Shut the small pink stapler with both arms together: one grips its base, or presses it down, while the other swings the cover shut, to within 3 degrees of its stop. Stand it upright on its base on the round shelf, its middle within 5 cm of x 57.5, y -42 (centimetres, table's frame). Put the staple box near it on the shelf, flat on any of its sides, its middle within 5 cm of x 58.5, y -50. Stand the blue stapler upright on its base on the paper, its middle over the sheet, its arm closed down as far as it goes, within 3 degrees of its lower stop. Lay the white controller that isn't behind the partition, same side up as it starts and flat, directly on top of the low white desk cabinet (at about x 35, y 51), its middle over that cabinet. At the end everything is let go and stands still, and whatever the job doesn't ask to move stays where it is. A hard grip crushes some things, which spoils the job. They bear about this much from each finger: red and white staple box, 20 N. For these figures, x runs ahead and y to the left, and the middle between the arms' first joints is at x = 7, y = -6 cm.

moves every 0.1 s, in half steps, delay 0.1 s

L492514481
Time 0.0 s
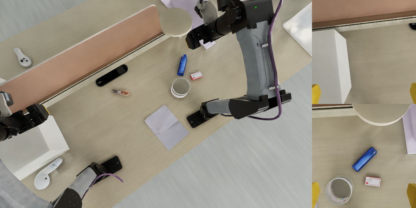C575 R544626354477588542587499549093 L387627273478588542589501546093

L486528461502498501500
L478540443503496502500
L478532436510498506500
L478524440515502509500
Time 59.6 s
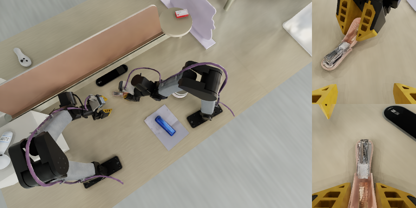C575 R455695316419558505507500600023 L438689300575553539546499411056

R488466462498436511500
R486466461498436511500
R487470464500438512500
R485470470501438514500
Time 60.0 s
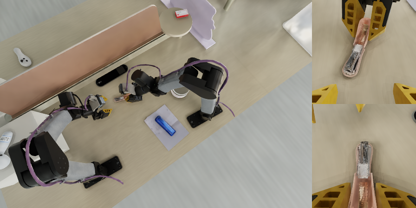C575 R457695311422560483481503598023 L438689300575553539546499411056

R482476480501448517500
R482482487501456517500
R483482494501468517500
R482488499501478514500
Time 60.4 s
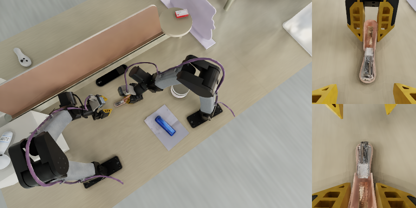C575 R457695307427559465460504591023 L438689300575553539546499411056

R484492504499486513500
R482498510500492512500
R481500512500494512500
R483502513501496510500
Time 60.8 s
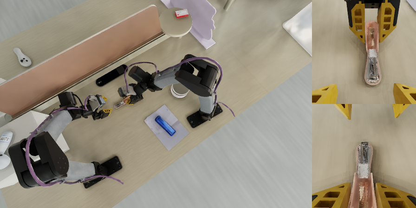C575 R457695306428557461455503589023 L438689300575553539546499411056

R483500513502496508500
R485500514503498507500
R484500516503498507500
R484500516501498505500
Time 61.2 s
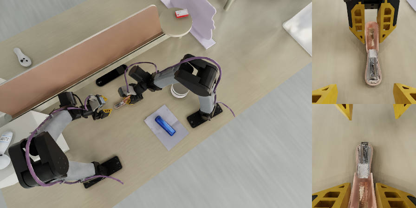C575 R457695306427556460453503588023 L438689300575553539546499411056

R487500513
R490500513
R490500513
R490500513
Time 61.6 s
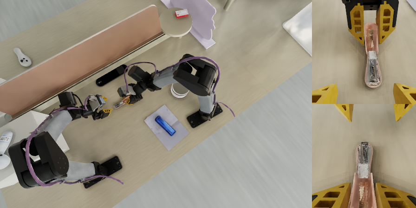C575 R456695306427555458452503588023 L438689300575553539546499411056

R490500513
R493500512
R493500512
R495500509503502502523 L507516488498498499500
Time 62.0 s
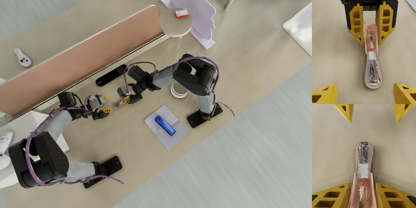C575 R456695306428555458452503587023 L438689300575553539546499411056

R498500503502502504523 L513532478500496500500
R510490511502502508514 L533548485
R520472517501502517500 L543552498
R518468517501500517500 L536534514
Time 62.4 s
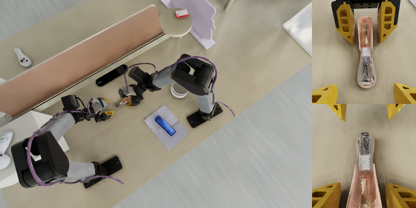C575 R457698306429556458452505588045 L440693298575553539547499411056

R529464522500500516500 L519528516
R532460521500500516500 L509522508498494499500
R535458519499500518500 L508522502496494500500
R530456516499498518500 L509522496494496499500
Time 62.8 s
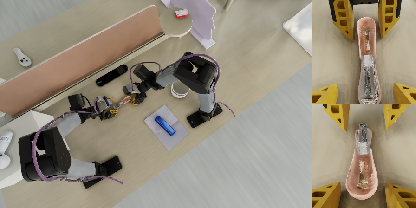C575 R462698309427554458454505589045 L444696301575553540547501412056

R521454512500496519500 L511520493494496499500
R510454506503496518500 L508518491494498499500
R509452505503496518495 L506516490494498499495
R507450504503496518495 L504514489494498499495
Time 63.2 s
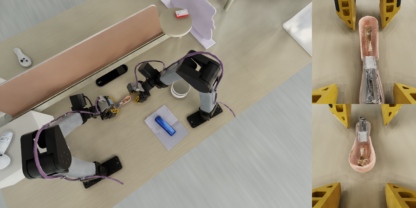C575 R466698311426552458455506589044 L445697302575553540547501412055

R509448508503496518494 L504512489494498499495
R509448508503496518500 L504510489496498500500
R508446507504496516500 L504512489494498499500
R502446504505494519492 L504510489496498500492
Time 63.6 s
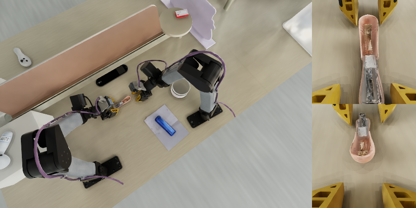C575 R469698313425552459456507589038 L445698301575553540547500412049

R497446501505494519495 L504506493496498500495
R494446499505494519492 L502504497497498501492
R491446499505494519492 L500500500499500502492
R491446499505494519492 L500500500500500500492
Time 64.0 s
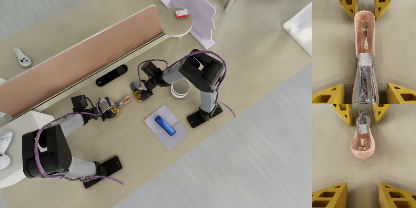C575 R470698313426552459456507589028 L445699301575553540548498412039

R491444499505494519492 L500500500500500500492
R493450500506494517492 L500498500500500500492
R495466501503496514492 L500500500500500500492
R497486501502498508492 L500500500500500500492
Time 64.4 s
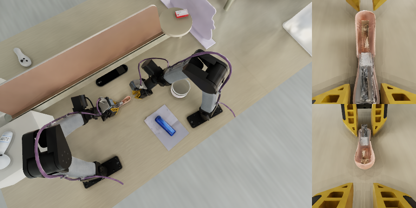C575 R469692313423548458453503588016 L445699301574554540548499412027

R497498501501500503494 L501500498500500500492
R496498502502500501495 L500498500500500500495
R495498504502500501495 L500498500500500500495
R495498504502500501495 L500500500500500500506
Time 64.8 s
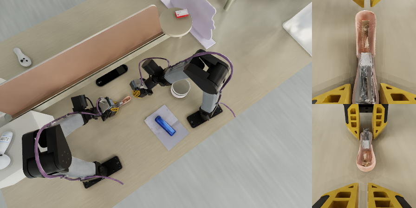C575 R469691312423547457453503588003 L445699301574554540548499412026

R495498504
R495498504
R495498504
R495498504502500501506
R495498504
R495498504
R496498502
hold
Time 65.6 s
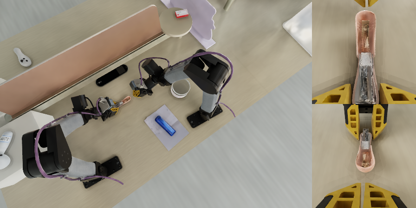C575 R469691313423547457452502588000 L445699301574554540548499412026

hold
hold
R487516495
R475530487
R465530481
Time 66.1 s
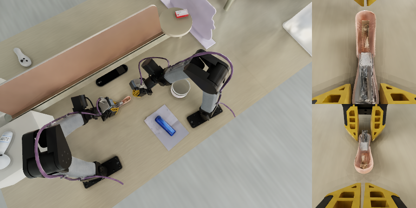C575 R468691313422546457452500588000 L445699301574554540548499412026

R459528475
R458506477498506496500
R459490483498506496500
R453480477 L504500498
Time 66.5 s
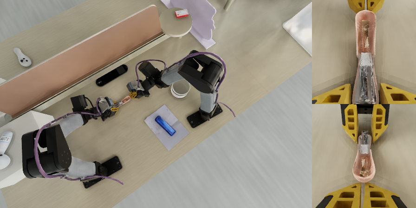C575 R465693311422546457453501588000 L445699301574554541549499413026

R448470471 L507500497
R442470461 L512500496
R440474452 L517498494501506498500
R438486444 L520498493499508497500
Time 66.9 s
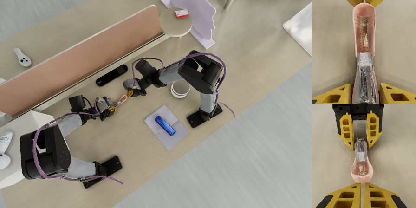C575 R459689311421546458454501589000 L443699301573554542551499414026

R453504458 L512498496
R471518490498510492500
R478530498496510491500
R481534496498510492500
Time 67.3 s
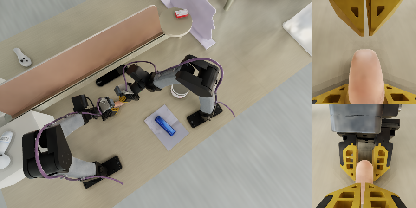C575 R452686304422545456450499587000 L446699301574554540548499412026

R480532490497506493500
R481528489499506495500
R483524494499506495500
R484526495499506495500
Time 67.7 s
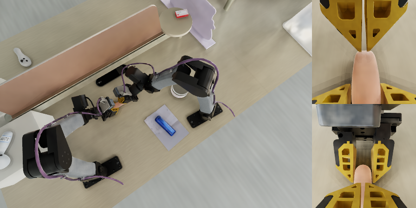C575 R450688303422545456451500587000 L446699301574554540548499412026

R487530495499506495500
R490532494499506495500
R491528495499506495500
R493522496499506495500 L498498503
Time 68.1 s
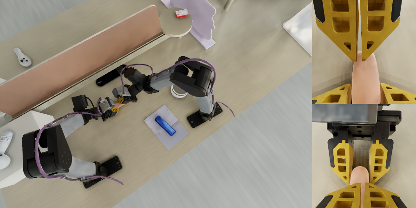C575 R448690303422546457451500587000 L446699300575554539548498412026

R495520497499504495500 L498500503
R496520495499504495500 L498498503
R496520495499504495500 L498498503
R498518496499504495500 L497498505
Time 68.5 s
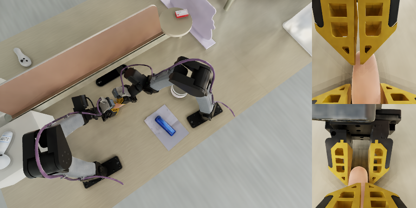C575 R448691303422546457452500588000 L446699300575554539547498412026

R498510499 L498500503
R501512498 L498500503
R504512498 L498498503
R504512498
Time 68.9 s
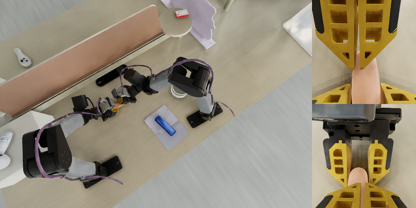C575 R447691303422546458453500588000 L446699300575554539547498412026

R505512499
R505512499
R505512499
R505512499
R505510499
R505510499
R505510499
R505510499
R505510499
R505510499
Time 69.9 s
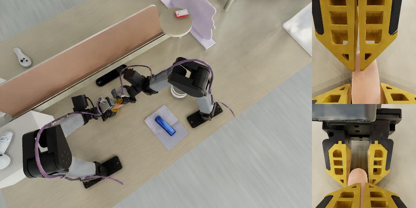C575 R447691302421546459453500588000 L446699300575554539548498412026

R505504499498500496514 L499500502502500501521
R505496499498500496510 L499500502502500501521
R505492499498500496523 L500500500500500500514
R507484497498500496516 L500500496
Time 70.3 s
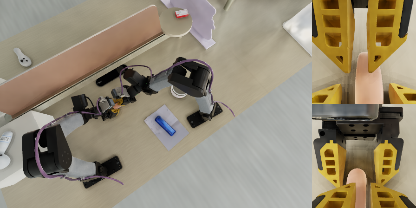C575 R447691303421546459454499589014 L446699301575553539548498412046

R507486497497500498532 L485486486
R507486497498498499523 L470472475
R501492491501498494512 L465452458
R490496485503498490500 L469432442
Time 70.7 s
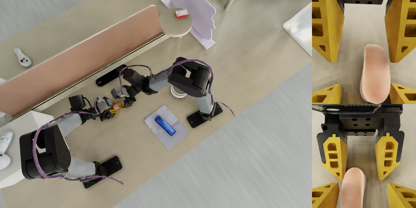C575 R447691303422547459454501589049 L442698300574554541549498413048

R485500482506498490500 L480428437
R482506487507500492500 L493434430499506497500
R480502495507500500500 L504444428496508495500
R474490501508500507500 L510452429494506494500
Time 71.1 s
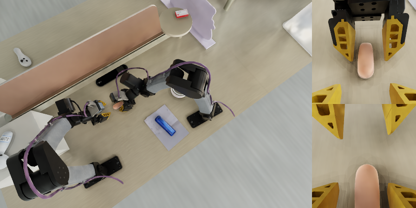C575 R447697299428555459454506589049 L436688294572554543550502413048

R470478503507498511500 L513460436494506494500
R473478502505498510500 L513468447494506494500
R479480504505498510500 L514476453492504493500
R485484502504498509500 L512478456492504493500
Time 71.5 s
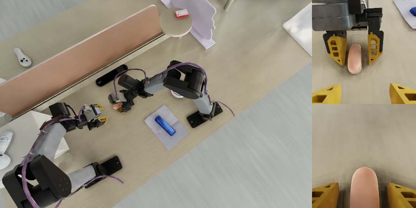C575 R444698298428557460454505589049 L435682287573554542549502413048

R487486502504498509500 L511476462494504494500
R487488502504498509500 L512476465496504495500
R487490502504498509500 L511476469
R487494502502498508500 L510476471
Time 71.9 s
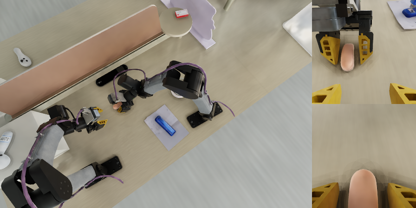C575 R444698298428557460454504589049 L435680284574554540548500412048

R490496501502498508500 L509476473
R492496502501498505495 L509480477
R495496501501498505495 L509482482
R496494500 L509486485
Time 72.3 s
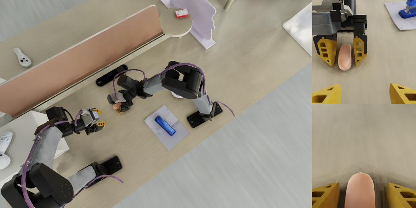C575 R443698299427555461454502589046 L435679282574554540548500412048

R498494499 L510486487
R498494499 L510488487
R498494499 L510488487
R498496499501498503495 L508490491
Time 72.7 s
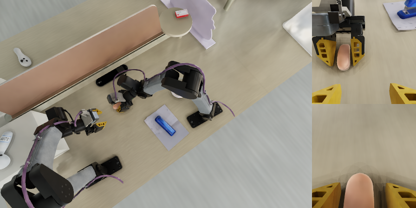C575 R442698299427555461454502589045 L436678281574554540547500412048

R498496499501498503495 L507494492
R498496499501498503492 L503498495
R500496500499498502492
R501494498499498502492
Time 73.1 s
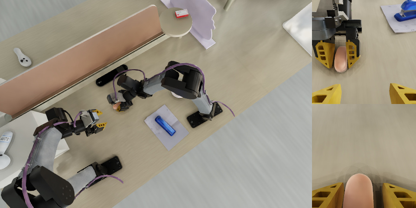C575 R442698299426555461454501589036 L436677280575553539547499412048

R501494498499498502492
R501496498499498502492
R501496498499498502492
R501496498499500502492
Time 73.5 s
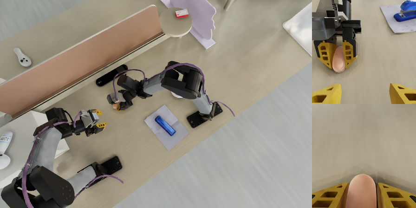C575 R442698299426555461454501589026 L436677280575553539547499412048

R501496498499500502495
R500496500499500502495
R500496500499500502506
R500496500
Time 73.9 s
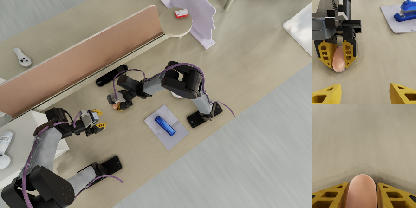C575 R442698299426555461454501589026 L436677280575553539547499412048

R500496500
hold
R499496502
hold
hold
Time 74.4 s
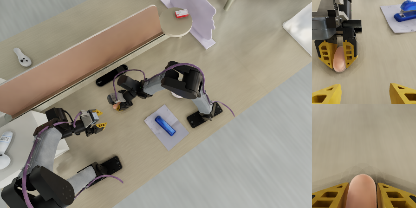C575 R442698298426555460453501588026 L436677280575553539547499412048

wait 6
R517478503
R535460504
R563436524500506500500
R576410548502512501500
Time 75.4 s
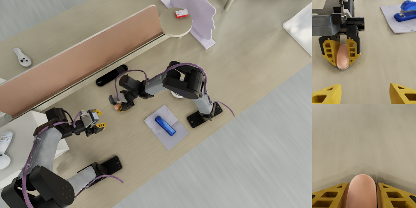C575 R446698298427555460454503588026 L436677280575553539547499412048

R568404569503516507500
R556416573505518508500
R551442566503516502500
R540466543503510499500
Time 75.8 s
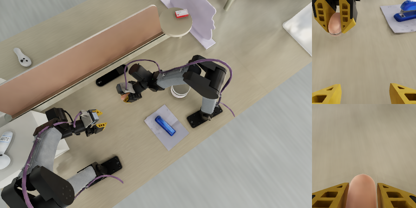C575 R456686309422554468464502593026 L436677280575553539547499412048

R540464543503512499500
R543456549503514502500
R549446562502518504500
R537450550504512505500
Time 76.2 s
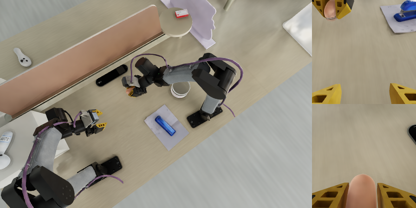C575 R463683317421556475472504596026 L436677280575553539547499412048

R537452548505512503500
R542456546503512502500
R549450558503516502500
R541454548505512503500
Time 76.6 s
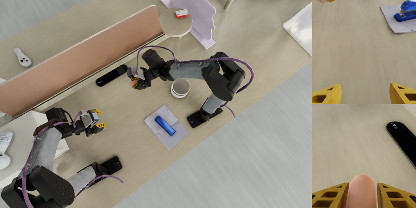C575 R469678326418555483482504598026 L436677280575553539547499412048

R540454545505512503500
R542454546503512502500
R548446557505516503500
R538448549507512504500
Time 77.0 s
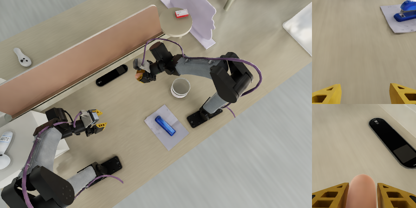C575 R476675335418556491492505600026 L436677280575553539547499412048

R534442548507512504500
R534436553509512505500
R541428569509516505500
R531428558512512507500
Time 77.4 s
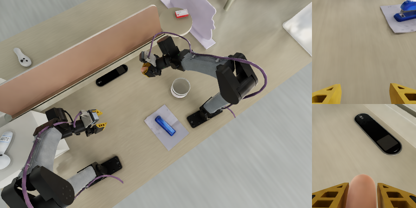C575 R484673343418557498502506600026 L436677280575553539547499412048

R531428553510510506500
R534430553510512506500
R543426565510516506500
R534430553510512506500
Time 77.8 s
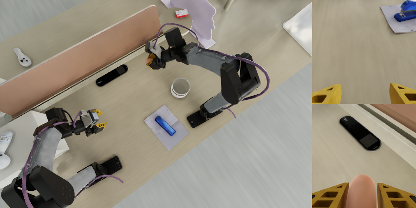C575 R490668353418557506512506599026 L436677280575553539547499412048

R532428552511512504500
R535426554511512504500
R544422566511516504500
R535432554511512504500
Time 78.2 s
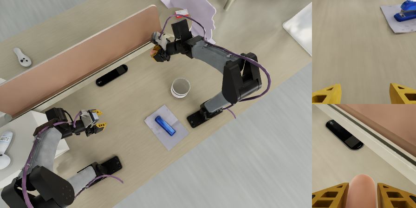C575 R497662363419556516523505597026 L436677280575553539547499412048

R535436551510512503500
R536442552506512501500
R547436565506516501500
R537446555506512501500
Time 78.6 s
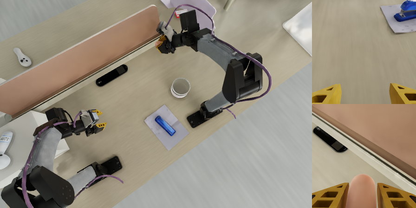C575 R503656371420555523530504595026 L436677280575553539547499412048

R535458554504512500500
R535464554501514498500
R545456569503518499500
R538458558503514499500
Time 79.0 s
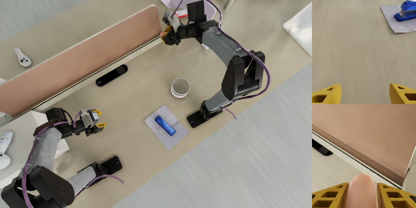C575 R509651379422555531538503592026 L436677280575553539547499412048

R536462561503516499500
R534468567501520498500
R542468581501526498500
R537472567501524498500
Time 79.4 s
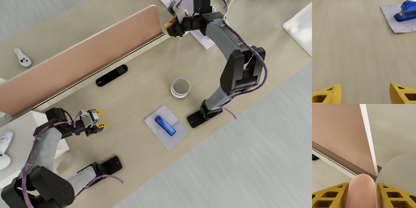C575 R514648389424554537545502589026 L436677280575553539547499412048

R520492568501524498500
R504510568501524498500
R496518577504524498500
R498506569508522498500
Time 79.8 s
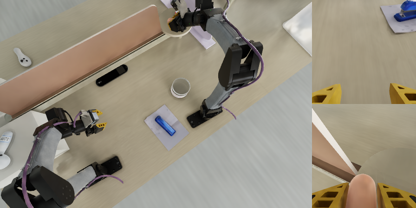C575 R517651397429556542554506584026 L436677280575553539547499412048

R494496552513516498500
R492488540516512500500
R493494531516508500500
R495508525512506500500
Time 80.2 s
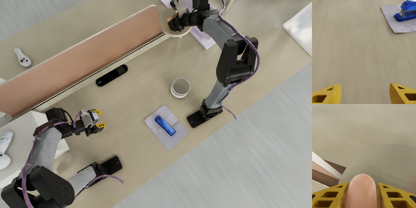C575 R517654402432556547559505580026 L436677280575553539547499412048

R496516519507506497500
R496514519507506497500
R495512516507504497500
R496514514505504499500
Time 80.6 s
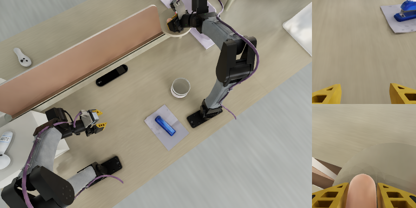C575 R517657403432556548560504580026 L436677280575553539547499412048

R497514512505504499500
R497510512505504499500
R496502514505504499500
R495496516507504500500
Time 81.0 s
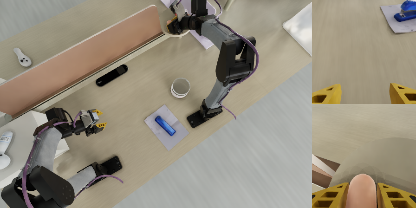C575 R517659402433556548560504580026 L436677280575553539547499412048

R495496516505504499500
R496498514505504499500
R497498512505504499500
R497498512
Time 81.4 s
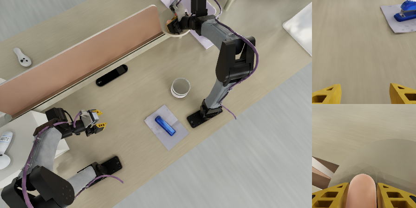C575 R517659403433555549561503579026 L436677280575553539547499412048

R498498508
R500498504
hold
hold
